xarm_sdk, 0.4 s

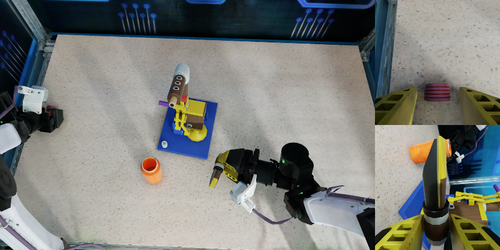R 270 -54 102, 28 93 -25, 24 18 95, 28. L 446 477 13, 70 -9 -70, -11 -99 1, 48. Camera 34 34 826, 43 1 -90, 4 -100 1
right.set_servo_cartesian([270.4, -53.8, 102.0, 104.7, -9.8, 160.4])
right.set_gripper_position(253)
left.set_servo_cartesian([446.5, 477.2, 13.1, 179.1, -45.2, -5.8])
left.set_gripper_position(442)

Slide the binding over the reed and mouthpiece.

right.set_servo_cartesian([270.5, -53.9, 102.1, 104.7, -9.7, 160.4])
right.set_gripper_position(0)
left.set_servo_cartesian([447.4, 479.2, 15.1, 179.5, -45.4, -5.8])
left.set_gripper_position(445)
